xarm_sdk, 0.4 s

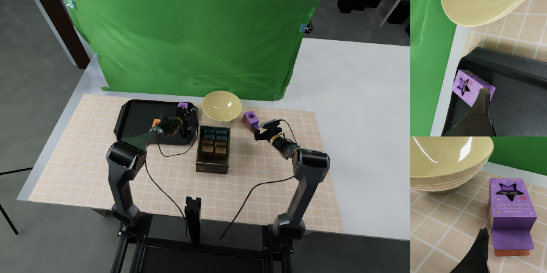R 495 -236 78, 82 41 -40, 45 -89 0, 72. L 466 134 119, 69 -22 -69, -72 -25 -64, 73. Camera -170 11 982, 54 3 -84, 8 -100 2
right.set_servo_cartesian([495.3, -236.0, 77.6, 179.5, -66.6, 27.0])
right.set_gripper_position(615)
left.set_servo_cartesian([466.1, 133.5, 118.7, -137.2, -19.4, -87.7])
left.set_gripper_position(622)

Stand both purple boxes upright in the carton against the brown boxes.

right.set_servo_cartesian([495.3, -236.0, 77.5, 179.6, -66.6, 27.0])
right.set_gripper_position(622)
left.set_servo_cartesian([513.1, 173.7, 78.5, -155.3, -52.8, -42.6])
left.set_gripper_position(624)
